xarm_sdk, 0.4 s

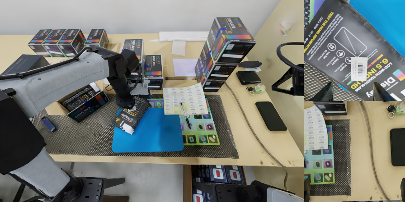R 274 -358 297, 44 1 -90, -1 -100 -1, 98. L 331 134 94, 1 -7 -100, -97 -24 1, 42. Camera 61 11 560, 52 4 -85, 4 -100 -2
right.set_servo_cartesian([273.9, -357.5, 297.4, -179.4, -26.1, -0.6])
right.set_gripper_position(850)
left.set_servo_cartesian([330.6, 133.9, 93.5, 179.6, -4.3, -75.9])
left.set_gripper_position(367)

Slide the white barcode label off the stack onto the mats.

left.set_servo_cartesian([324.2, 135.1, 85.2, 178.0, -2.7, -77.4])
